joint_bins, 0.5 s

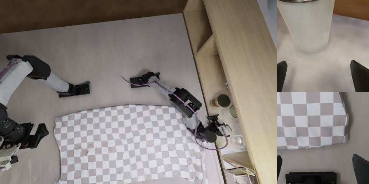R joints -11 85 110 -87 -5 -9, 273 -293 270, 47 0 -88, -1 -100 0, 87. L joints 35 144 87 58 -78 2, 336 686 26, -39 92 0, 92 39 -3, 79. Camera 284 163 907, -22 3 -97, 13 99 0

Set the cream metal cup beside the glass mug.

128 128 128 128 128 128 255 143 139 151 115 126 127 216
